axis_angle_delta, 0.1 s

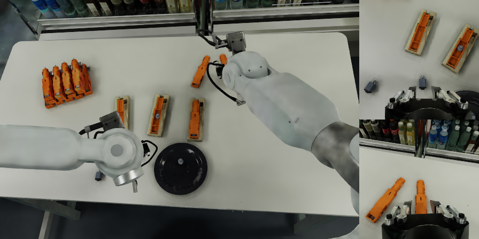R 726 -211 42, 60 14 -79, 22 -98 -1, 39. L 431 46 47, 31 16 -94, 45 -90 0, 33. Camera 154 -205 872, 42 15 -90, 6 -99 -13

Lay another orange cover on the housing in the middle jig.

right position: 0.8 0.1 -2.1; rotation: -0.79 -0.10 -0.60 0.1; gripper: 4.0
left position: 0.8 0.5 -1.5; rotation: 0.52 0.67 0.53 0.4; gripper: 3.3
